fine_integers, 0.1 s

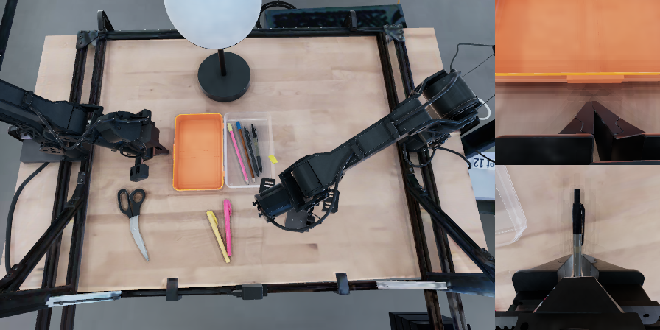R -157 -116 31, 1 -2 -100, -20 -98 2, 10. L -15 218 19, 1 -64 -77, -100 -2 0, 0. Camera -306 12 809, 30 -2 -95, -3 -100 1
-15742,-11634,3102,31029,-3189,202,950,-1487,21804,1855,18347,-18058,6667,0

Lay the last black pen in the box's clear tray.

-11342,-9154,6206,31210,-1731,132,0,-1483,21830,1837,18349,-18061,6665,0
